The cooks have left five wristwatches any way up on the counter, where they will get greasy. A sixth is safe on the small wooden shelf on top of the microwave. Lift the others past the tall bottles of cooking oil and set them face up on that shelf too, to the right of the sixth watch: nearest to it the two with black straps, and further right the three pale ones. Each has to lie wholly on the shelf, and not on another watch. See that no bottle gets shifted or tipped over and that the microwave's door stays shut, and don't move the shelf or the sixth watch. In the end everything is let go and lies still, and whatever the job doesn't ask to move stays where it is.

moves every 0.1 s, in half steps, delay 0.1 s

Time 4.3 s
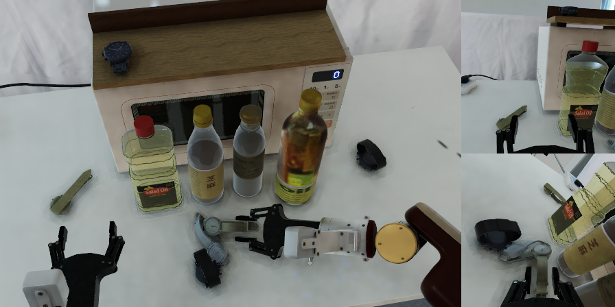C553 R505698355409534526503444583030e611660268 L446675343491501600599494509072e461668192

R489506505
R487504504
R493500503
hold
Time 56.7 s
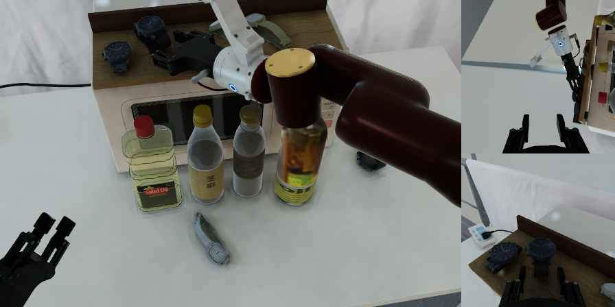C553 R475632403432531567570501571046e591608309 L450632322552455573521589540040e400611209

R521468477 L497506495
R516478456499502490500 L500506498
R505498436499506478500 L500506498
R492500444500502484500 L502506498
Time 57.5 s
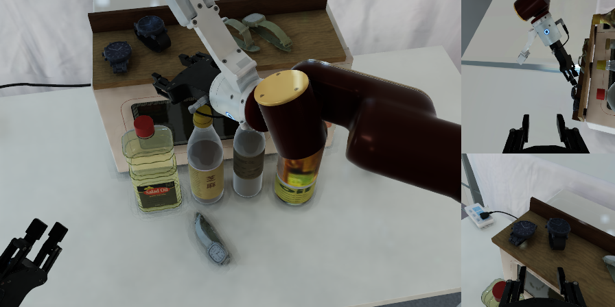C553 R479632386442542570573488567046e596606309 L448633321552456573520589540040e400610208

R487546436500502488500e488536496
R491552436497502492500
R492532458
R499534462499500496500
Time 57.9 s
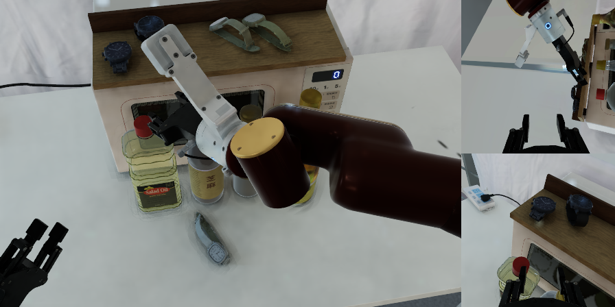C553 R477641375448547572574483565046e594612308 L449633321552456573520589540040e400610209

R508544455501502494500
R508558443499500494500
R505538464
R508536469500500498500
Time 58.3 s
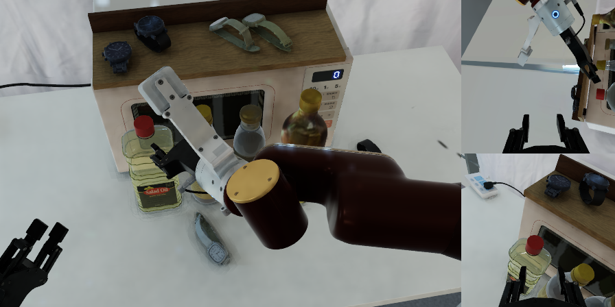C553 R478649366450548572574480565046e595616307 L449633321552456573520589540040e400610208

R519546466502504498500 Le501506492
R521564452e514546484 Le501506490
R513542467500500498500e510532487
R514542472500502498500
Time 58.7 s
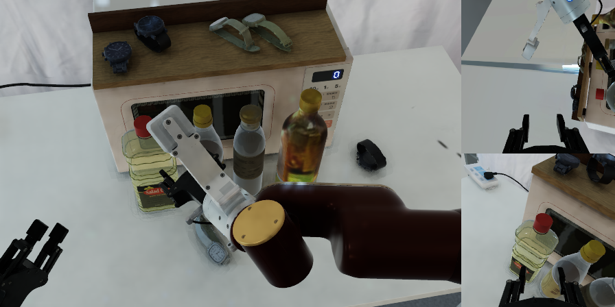C553 R482657360452548574574477563046e597621305 L449634321552456573520590540040e400611208

R519548468
R524568457500502498500
R516544472
R514544474499502496500
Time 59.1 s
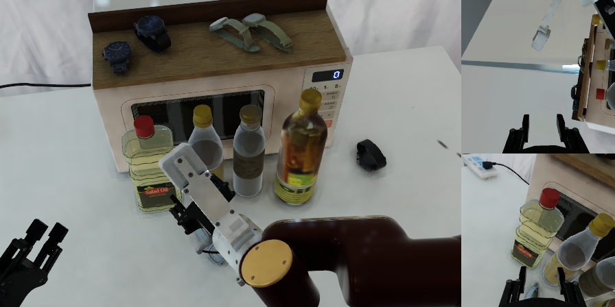C553 R486666354454547575575476561046e600627303 L449633321552456573520589540040e400611208

R518550474503506496500
R521570463501504494500e503548476
R510548471e503536480
R509550477499504496500
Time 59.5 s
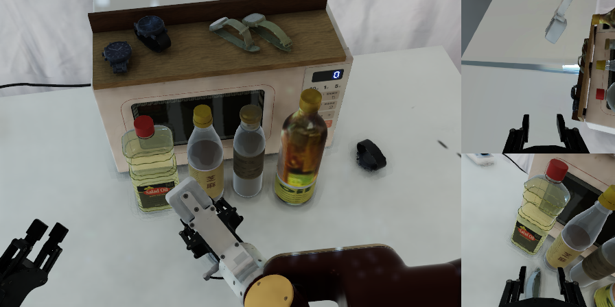C553 R489676349458547577576472559046e600632300 L449633321552456573520589540040e400611208

R513554482505508493500
R514568474501506490500
R509550479499504494500
R505538495501504494500e489534478
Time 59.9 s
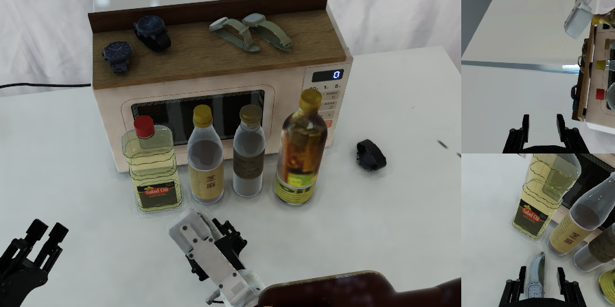C553 R492687345464548580577467555046e598639297 L449633321552456573520589540040e400611208

R500536502503504494500e485536478
R502538500501506494500
R500528502501504494500
R500522502
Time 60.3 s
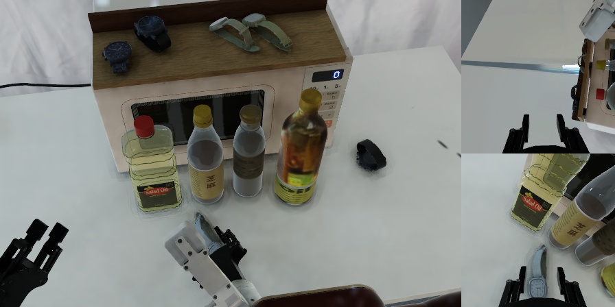C553 R492692346468548582577463552046e595643294 L449633321552456573520589540040e400611208

R502520500500502498500e494520483
R500518500501504496500e493524481
R498522498
R500516502500502498500
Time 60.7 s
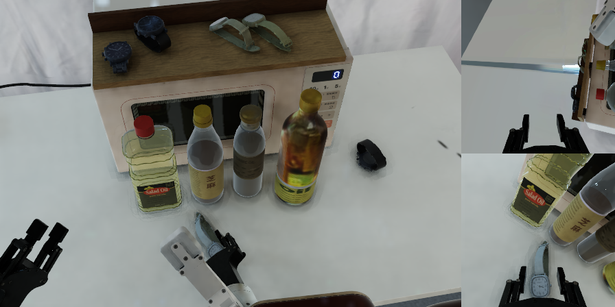C553 R492696346470548583577461551046e594646292 L449633321552456573520589540040e400611208

R502514502
R498508500e498514488
R498504498e500514488
R500504498
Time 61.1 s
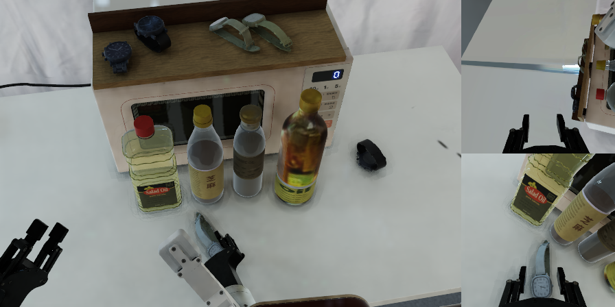C553 R492697346471548583577460550046e593647290 L449633321552456573520589540040e400611208

hold
hold
hold
R497504504502500502484
R497506510501500504484
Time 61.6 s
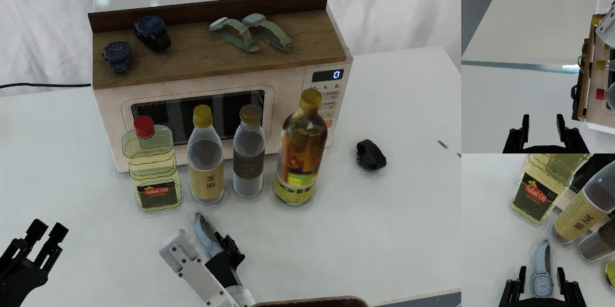C553 R492698346471548583577460550043e593648290 L449633321552456573520589540040e400611208

R497508508499500504489
R497506510
R496506512e500512488
R497504510502500502500e500514486
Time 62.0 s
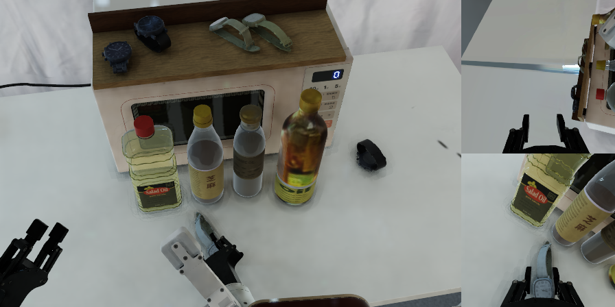C553 R491699348470547583578461550030e593649289 L449633321552456573520589540040e400611208

R499510508
R497510510
R496504512
R496502512
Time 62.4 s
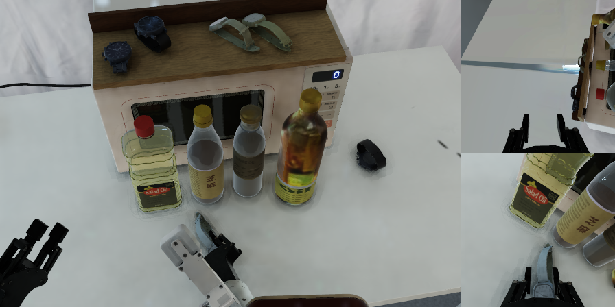C553 R491701350470547583578462550030e592650288 L449633321552456573520589540040e400611208

R496502514502500502500e497508492
R496502512e499510492
R499510508
R496508512
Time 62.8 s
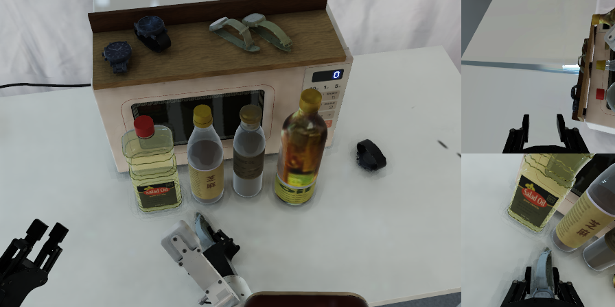C553 R490702352469546583578462550030e591651287 L449633321552456573520589540040e400611208

R496504512
R496502512
R494502513
R496502514
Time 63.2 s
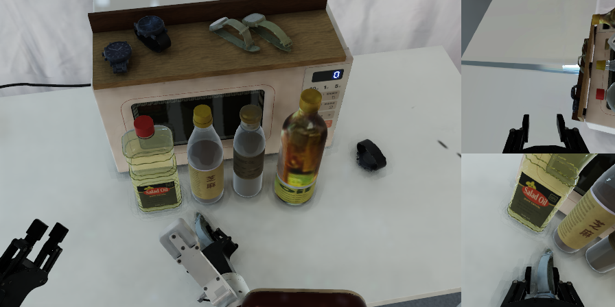C553 R489703354469546583578462550030e590651287 L449633321552456573520589540040e400611208

R497498508
R499498504
hold
hold
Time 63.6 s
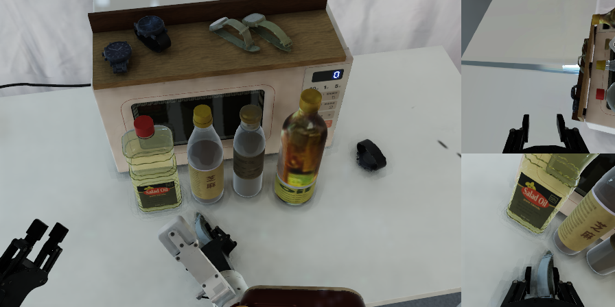C553 R489703355469546583578462550030e589651287 L449633321552456573520589540040e400611208

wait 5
R500500500500500500470
R500500500500500500470
R500500500500500500482
R500500500500500500487
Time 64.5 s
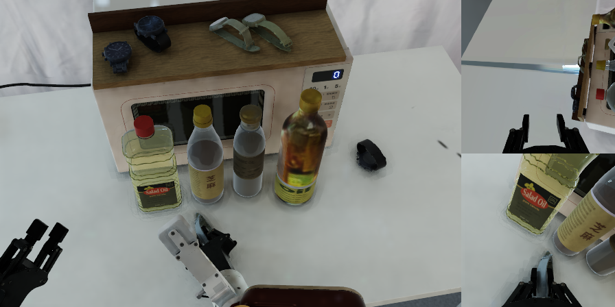C553 R489703355469546583578463550014e590650288 L449633321552456573520589540040e400611208

R500500500500500500487
R500500500500500500487
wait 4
R502468498496500501490
R505436497493498503490
R519408495488496510490
R538404487480496513490
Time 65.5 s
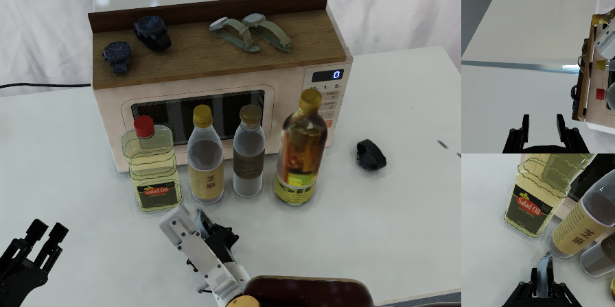C553 R490696354468549581578466552014e594649289 L449633321552456573520589540040e400611208

R552400491480496515490
R556398492481494518490e580484491
R559402500481494518490e579482487
R558406506481494518490
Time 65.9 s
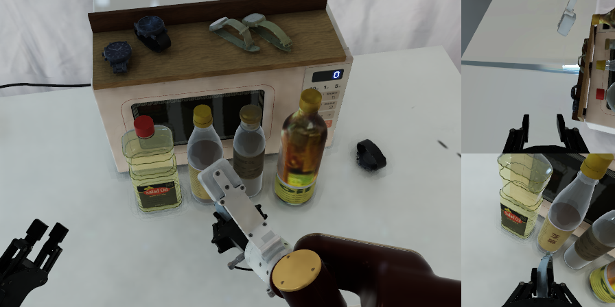C553 R500677352459558570579483560014e609644290 L449633321552456573520589540040e400611208

R551402523487492520490
R546398535489490523490
R544402545489492521490
R541402552491492521490
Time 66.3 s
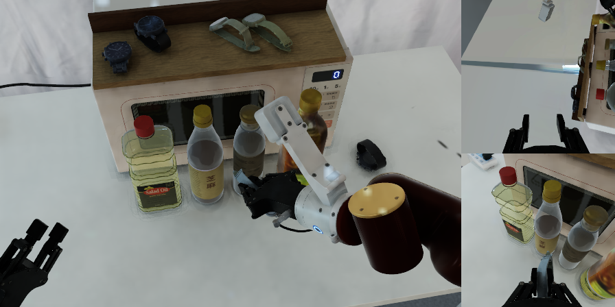C553 R509659355445559559575503566014e623636289 L449633321552456573520589540040e400611208

R540410562491492521490
R541414568491494521490
R538418574491496521490
R535420578491496521490
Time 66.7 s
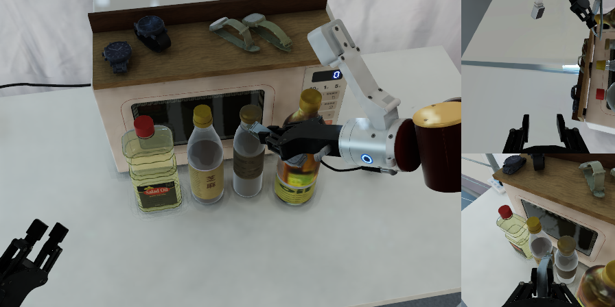C553 R515641367432553550568521571014e628627290 L449633321552456573520589540040e400611208

R536428588493498519490
R537436594493502517490
R531454583492504513490
R524464572495504509490
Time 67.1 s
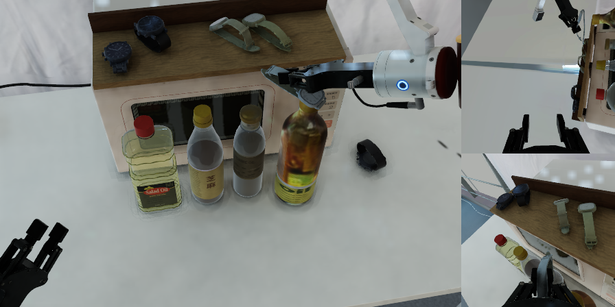C553 R522628383424547545563534570014e627621295 L449633321552456573520589540040e400611208

R521472566495504507490
R519478567495506507490
R518482569495506507490
R517486563495506505490e475462523
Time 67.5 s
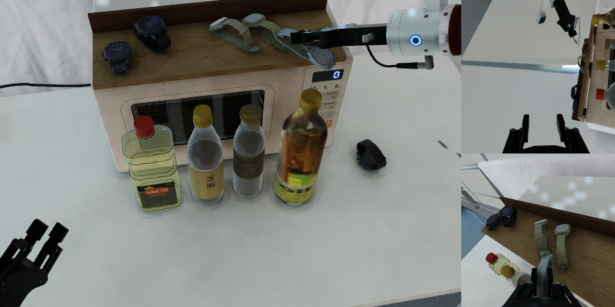C553 R527623397423543546562540567014e622616299 L449633321552456573520589540040e400611208

R512490542498504502490e486468514
R505494533498504502490
R501500535497504504490
R501502533498504502490
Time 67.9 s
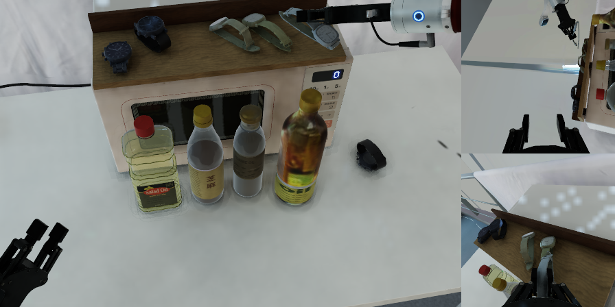C553 R529621406423542548563543564014e618611303 L449633321552456573520589540040e400611208

R502502527498504502490
R499498520
R500500516
R500500514498502502490
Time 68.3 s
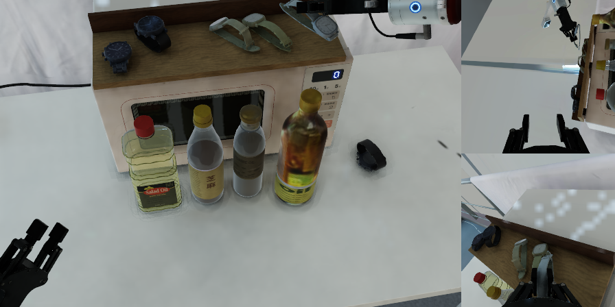C553 R529621412423542549564545562014e614609305 L449633321552456573520589540040e400611208

R500500514
R500500514
R500500514498502500490
R499500508
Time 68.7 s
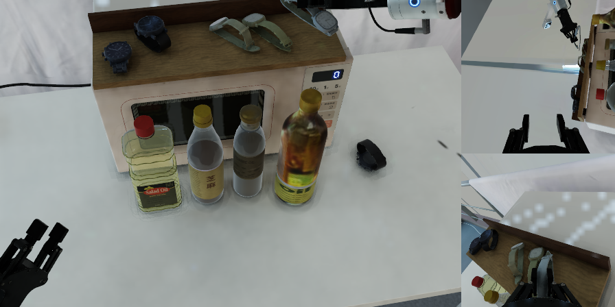C553 R530621415424542549564546561014e611608306 L449633321552456573520589540040e400611208

hold
hold
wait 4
R498506502
R498512502
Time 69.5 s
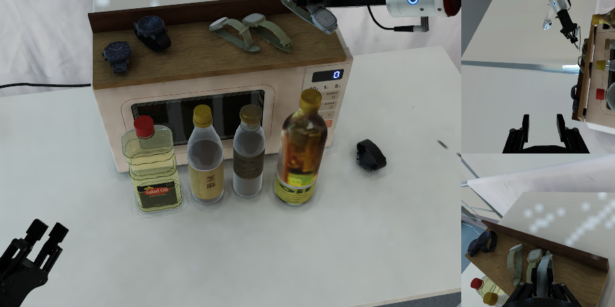C553 R530621415424542549565546560013e610607306 L449633321552456573520589540040e400611208

R497512504
R499516504
R499516504
R500516502
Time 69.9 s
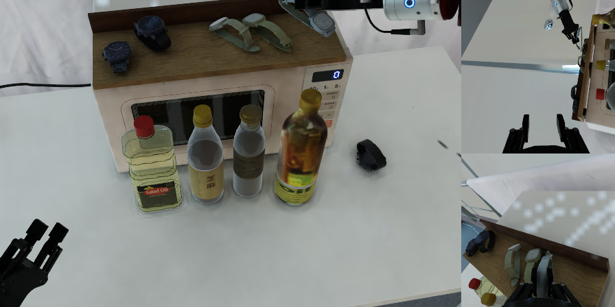C553 R529623416424542549565546560013e609608306 L449633321552456573520589540040e400611208

R500516502
R500518502
R500516502
R500516502
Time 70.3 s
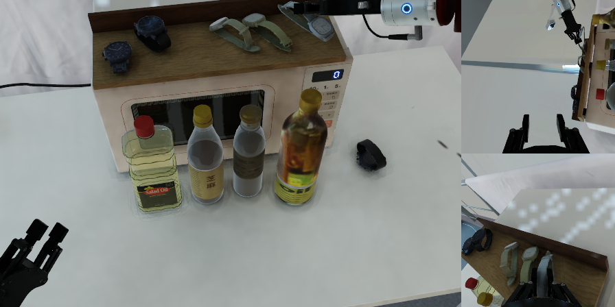C553 R529626416424542549565546560013e609608306 L449633321552456573520589540040e400611208

R500516502
R500518502
R500516500
R500514500
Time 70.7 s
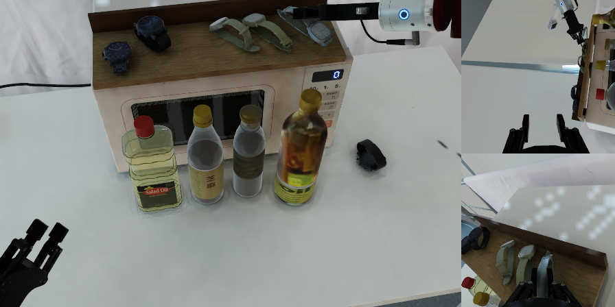C553 R529629417424542549565546560013e609609306 L449633321552456573520589540040e400611208

R500512500
R500512500
R500512500
R500514502
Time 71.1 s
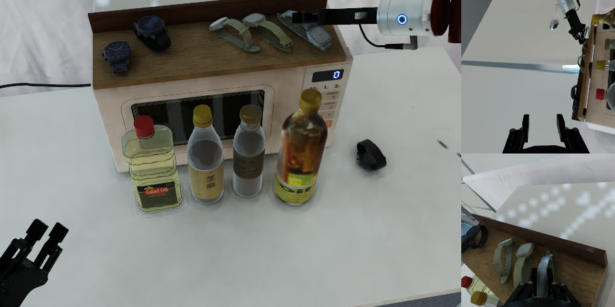C553 R529631417424542549565546560013e609610306 L449633321552456573520589540040e400611208

R500508502
R500504500
R500504500
R500504500
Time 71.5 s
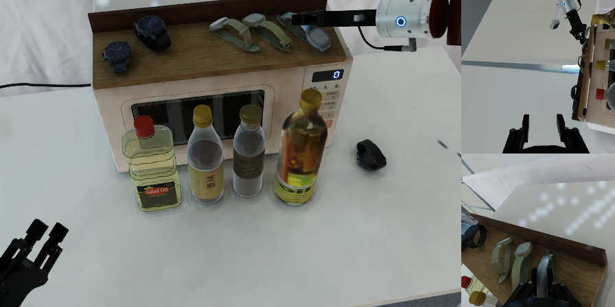C553 R529632417424542549565546561013e609610306 L449633321552456573520589540040e400611208

R500504500
R500504500
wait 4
R500504498
R500506498
R500508498
R500500500
hold
hold
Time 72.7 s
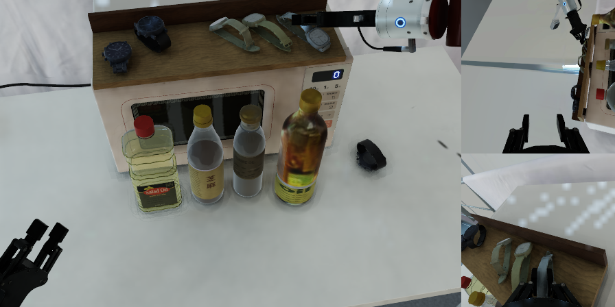C553 R529632417424542549565546561013e609611306 L449633321552456573520589540040e400611208

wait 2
R500500500500500500526
R500500500500500500526
R500500500500500500521
R500496500502500502506
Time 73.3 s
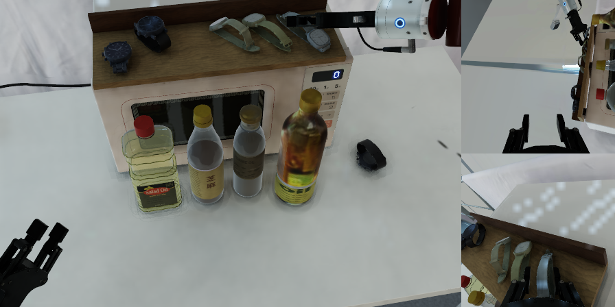C553 R529632417424542549565546560035e608611306 L449633321552456573520589540040e400611208

hold
hold
R500494502
R500496500
